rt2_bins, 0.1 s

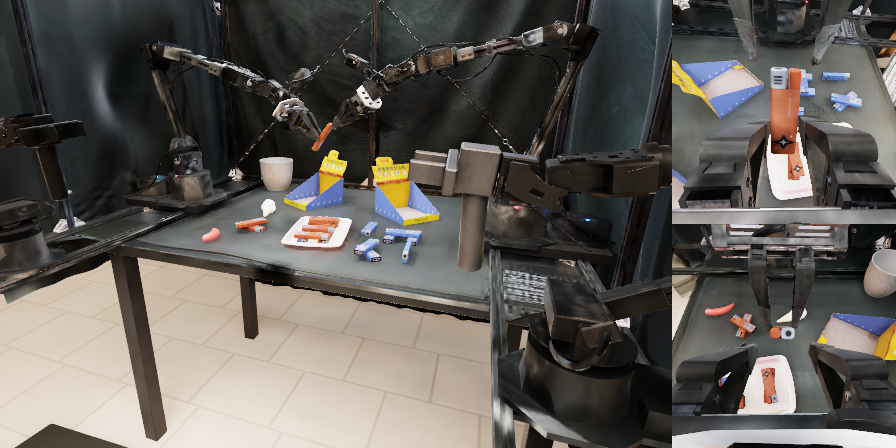R 3 -26 273, 0 82 -57, 100 0 0, 47. L 0 33 240, 0 -82 -57, -100 -3 5, 24. Camera -979 -378 350, 89 33 -32, 35 -94 0

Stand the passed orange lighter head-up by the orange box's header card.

0 128 128 128 128 128 128 62 128 125 130 128 128 128 255
